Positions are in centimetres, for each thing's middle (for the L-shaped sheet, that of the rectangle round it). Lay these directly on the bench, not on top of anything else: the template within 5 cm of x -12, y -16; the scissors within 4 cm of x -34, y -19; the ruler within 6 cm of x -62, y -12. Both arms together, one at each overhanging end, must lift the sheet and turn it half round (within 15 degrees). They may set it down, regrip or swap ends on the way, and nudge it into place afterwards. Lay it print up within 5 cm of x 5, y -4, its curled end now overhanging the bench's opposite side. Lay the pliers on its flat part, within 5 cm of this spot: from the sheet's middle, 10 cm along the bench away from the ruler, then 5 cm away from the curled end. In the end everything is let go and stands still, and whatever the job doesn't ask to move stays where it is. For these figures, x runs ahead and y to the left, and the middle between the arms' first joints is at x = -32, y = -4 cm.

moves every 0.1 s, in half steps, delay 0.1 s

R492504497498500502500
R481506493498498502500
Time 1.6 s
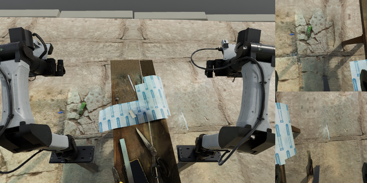C558 R583644364497589546600502502098 L406645365498589545600500504098

R461516483494496506500
R444522474491496509500
R431522463491496511493
R427522460491498513493
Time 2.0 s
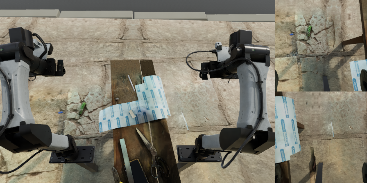C558 R576647362493591541600505506097 L406645365498589545600500504098

R426524456489498513492
R428526455487500511495
R430528455487502509494
R430526455487502509500
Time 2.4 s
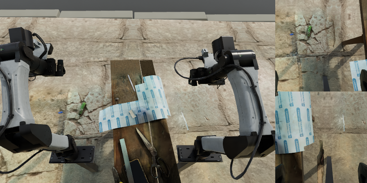C558 R563652356485593534599511512087 L406645365498589545600500504098

R434526455489504507495
R434526455489504507500
R436528455488506505495
R437528459490506505500
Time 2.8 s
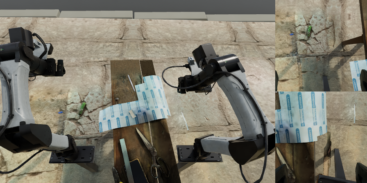C558 R550658348481595525598515515082 L406645365498589545600500504098

R437528459492506503495
R439528459492506503500
R441528459492506501495
R441530459490508501500
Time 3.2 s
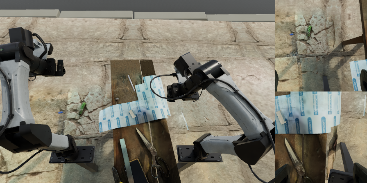C558 R537664340480596517597517518075 L406645365498589545600500504098

R441534459490506499495
R441538459490506497500
R441540459490506495495
R443540458492506495500
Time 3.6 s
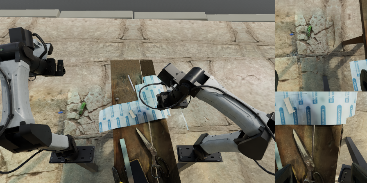C558 R526669332481598511597517520069 L406645365498589545600500504098

R444542456492506495495
R446542456492506495500
R446542454493506492495
R446542454493506492500
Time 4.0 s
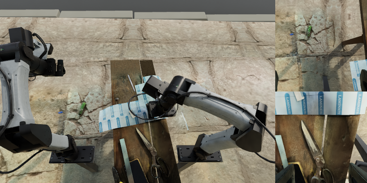C558 R517675325483598506597516521064 L406645365498589545600500504098

R448544452495506492495
R448544454495506492500
R450546452497504490495
R450546452497504490500
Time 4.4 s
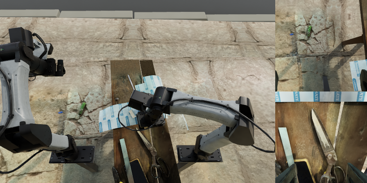C558 R506683315488599501597511522058 L406645365498589545600500504098

R448542452499502492495
R446538452500502494500
R442536452502502496495
R438532453502502498500
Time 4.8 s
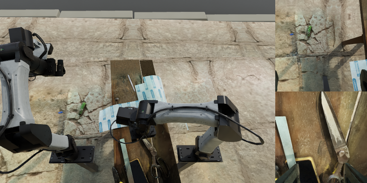C558 R499693305496600498597505524052 L406645365498589545600500504098

R438528455502502498495
R445524460
R451518470504502502500
R458512473
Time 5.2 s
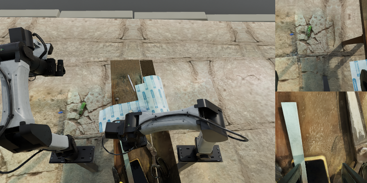C558 R493699298500600498597501526048 L406645365498589545600500504098

R460508479504502502500
R465506483
R469506486
R473504488
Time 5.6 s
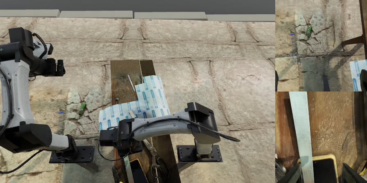C558 R490702294502600498597499526048 L406645365498589545600500504098

R473500490504500504500
R473498492
R473500492
R475502492
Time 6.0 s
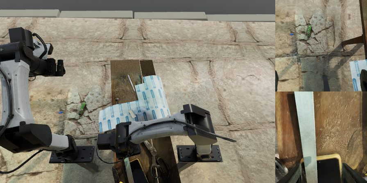C558 R488703292502600499597498526048 L406645365498589545600500504098

R475500494
R478496496
R478494500
R480492500
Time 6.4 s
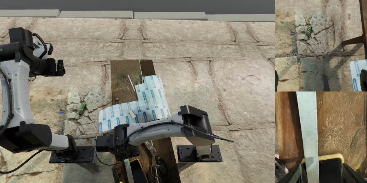C558 R487704291503600499597497526048 L406645365498589545600500504098

R480494502
R480494502
R486494501
R492498501
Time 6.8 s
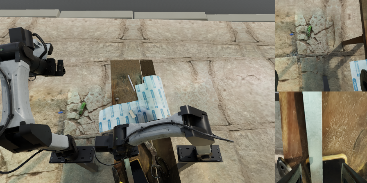C558 R485704291501600500597499526048 L406645365498589545600500504098

hold
hold
hold
hold
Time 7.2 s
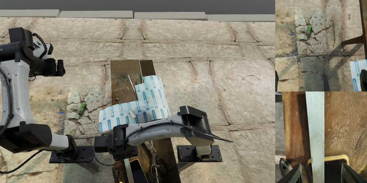C558 R485704291500600500597499526048 L406645365498589545600500504098

hold
R496520500
R492538503
R498542504
R512546505499500490500
R520546504499500490500
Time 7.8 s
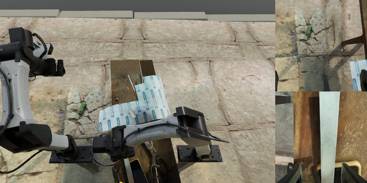C558 R481707291497600500597503526048 L406645365498589545600500504098

R522546504499498490500
R524540504499498490500
R524530504499498492500
R524522502499498492500
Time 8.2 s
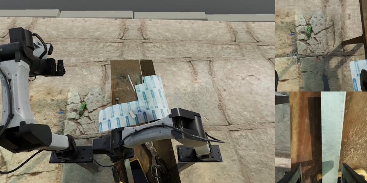C558 R480712291497600500597502526048 L406645365498589545600500504098

R524516502499498492500
R522514504499500492500
R522514504499500492500
R522514504499498492500
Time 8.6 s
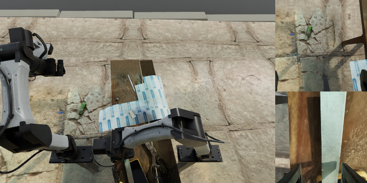C558 R481712291498600500597502526048 L406645365498589545600500504098

R518518503500498494500
R512520501
R506518500
R504518500
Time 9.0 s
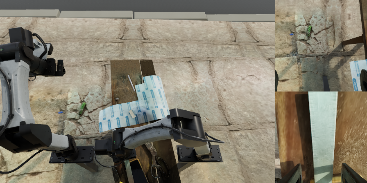C558 R483715291500600500597500526048 L406645365498589545600500504098

R504520500
R504514500
R504510500
R502504500
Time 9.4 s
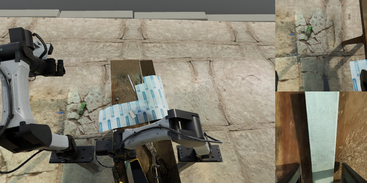C558 R483717291500600500597499526048 L406645365498589545600500504098

hold
R502504500500498500464
R502504500500498500464
R502502500500498498482
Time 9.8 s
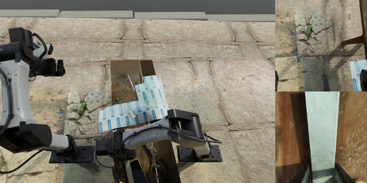C558 R483717291500600500597500526023 L406645365498589545600500504098

R502502500500500498490
R502502500500500498490
R502502500500500498490
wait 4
R498494500
R498484500
R498466500
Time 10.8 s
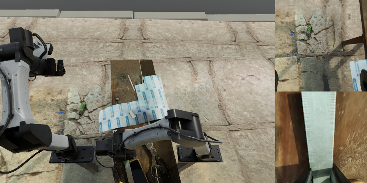C558 R483717291501600500596499526023 L406645365498589545600500504098

R494448498
R485438487499494508490
R480434474499488514490
R488444451497476514490
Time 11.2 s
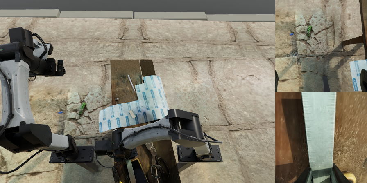C558 R486715291507600501596494527023 L406645365498589545600500504098

R490448427497466516490
R493450414497460516490
R497452412497458514490
R499454414495458514490
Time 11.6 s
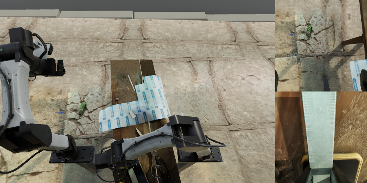C558 R488714278507600502588493547023 L406645365498589545600500504098

R497454414495458514490
R497456414495458514490
R495456410493458515490
R497460410493456513490
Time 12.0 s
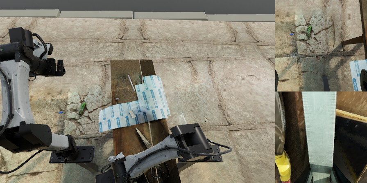C558 R490713264505600502575495566023 L406645365498589545600500504098

R499464410493456511490
R501470410495456508490
R505476409494458506490
R505480409494458506490
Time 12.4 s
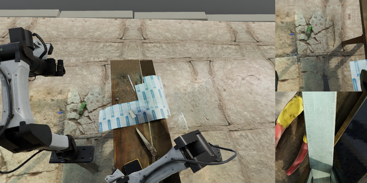C558 R492711250503600502557497582023 L406645365498589545600500504098

R505478409494456506490
R505478407494456506490
R507478407494456506490
R507480409494458504490
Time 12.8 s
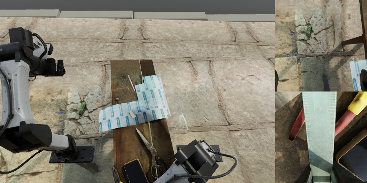C558 R495711238502600502539497592023 L406645365498589545600500504098

R506480417494460504490
R499480438494470504490
R496490452494478504490
R495500462494484504490
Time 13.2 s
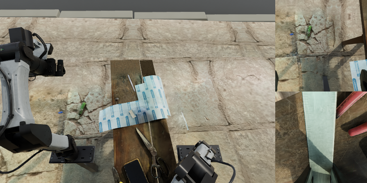C558 R497712227502600502520497598022 L406645365498589545600500504098

R495504468494488504490
R496504474494492504490
R492500477492494507490
R493500483492498507490
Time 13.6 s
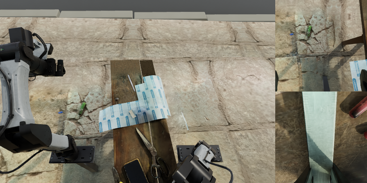C558 R498715224503600503515496599022 L406645365498589545600500504098

R495502488494498504490
R502508494
R504506496
R504506496
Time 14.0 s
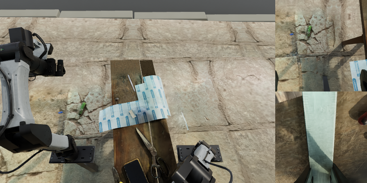C558 R497717223501600502514498599023 L406645365498589545600500504098

R502504494
R502502494
R502498494
R504496494
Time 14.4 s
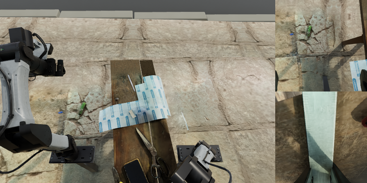C558 R496719223501600502514498599023 L406645365498589545600500504098

R502494494
R502494494498500502531
R502494494498500502531
R502496494498500502519
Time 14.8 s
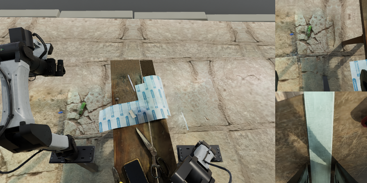C558 R496719223501600502514498599042 L406645365498589545600500504098

R502496494
R502496496
R502496496
R502496496
R504496498
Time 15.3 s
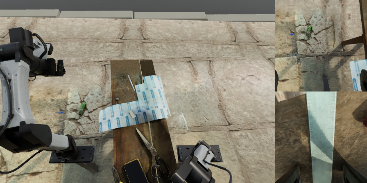C558 R496719223501600501514499599052 L406645365498589545600500504098

R504496498
R502496500
R502496500
R502496500
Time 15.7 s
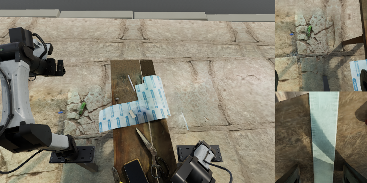C558 R496719222500600501514499599052 L406645365498589545600500504098

R502496500
R502496500
R500496502
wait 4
R500490500
R500484500
R498468498
R498452498
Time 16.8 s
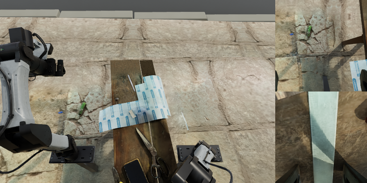C558 R498718223502600503514497599052 L406645365498589545600500504098

R492442503494502504500
R486432503491506509500
R488438525491514509500
R498452546492520507500
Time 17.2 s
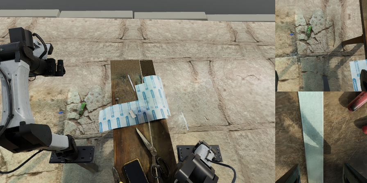C558 R499713225502600503514497599052 L406645365498589545600500504098

R504470570496526502500
R504482580498530502500
R502484578496530504500
R502480578496530504500
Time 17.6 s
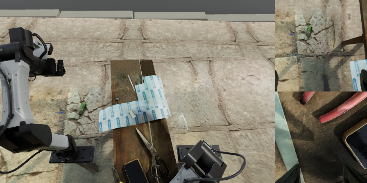C558 R503709237503600503525497597052 L406645365498589545600500504098

R502480576496530504500
R502482576496530504500
R504484576496530504500
R504484576496528504500
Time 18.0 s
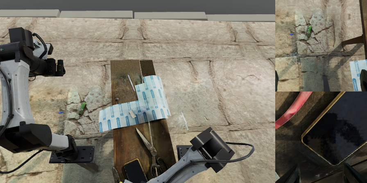C558 R506707250503600503539496592052 L406645365498589545600500504098

R504484576496528506500
R502484576496528506500
R504484578498528504500
R504486578498528504500
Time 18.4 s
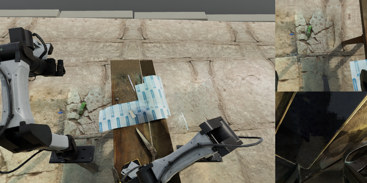C558 R509705264502600502552497585052 L406645365498589545600500504098

R506488580498528504500
R508490580498528502500
R510494579498526502500
R510500579498524502500
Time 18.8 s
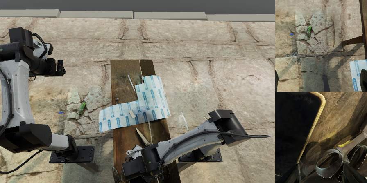C558 R511703279501600501568499573052 L406645365498589545600500504098

R512502577500522502500
R507502570500518502500
R502500554498512504500
R500500546498508504500
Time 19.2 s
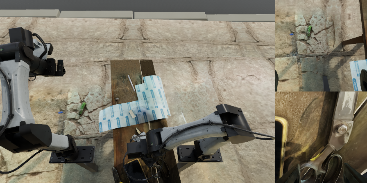C558 R515704290502600501577498563052 L406645365498589545600500504098

R497500538498506504500
R497500534500506504500
R496498528
R494498525500504504500
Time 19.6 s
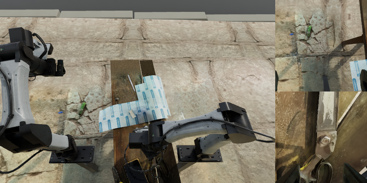C558 R516705295502600501580498560052 L406645365498589545600500504098

R492498521
R494498521
R494498521498502504500
R494498523498504504500
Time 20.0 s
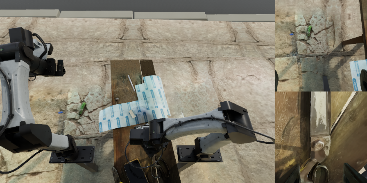C558 R517705298502600500582498558052 L406645365498589545600500504098

R491498519
R491498513
R491496507
R491496507
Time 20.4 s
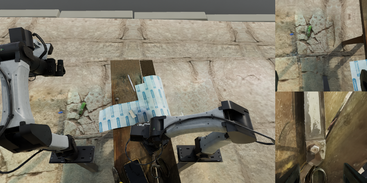C558 R517705300502600500583498556052 L406645365498589545600500504098

R491496507
R490496505
R492496503
R492496501
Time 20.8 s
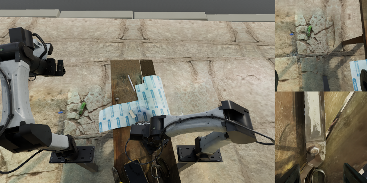C558 R517705300501600500582499557052 L406645365498589545600500504098

R494498500
R494496500
R496498500
R496498500
R496496500
R496498500
R496498500
R496498500
R496498500
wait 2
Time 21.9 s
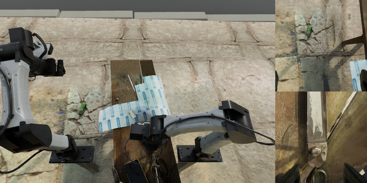C558 R516705300500600500582500557052 L406645365498589545600500504098

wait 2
R496518500
R492534503
R500536502
R518546499499498488500
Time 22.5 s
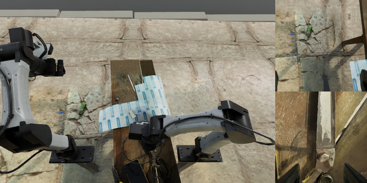C558 R511706301495600501582504557052 L406645365498589545600500504098

R524550498499498488500
R528552498499498486500
R530540498499498486500
R530530498499498486500
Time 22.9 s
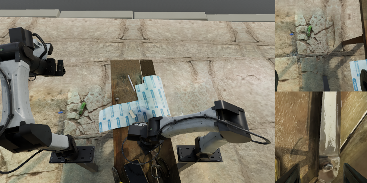C558 R511710301495600501582504557052 L406645365498589545600500504098

R528524498499498488500
R526524498499498488500
R526524498499498488500
R526522498499498490500
R522524498499498492500
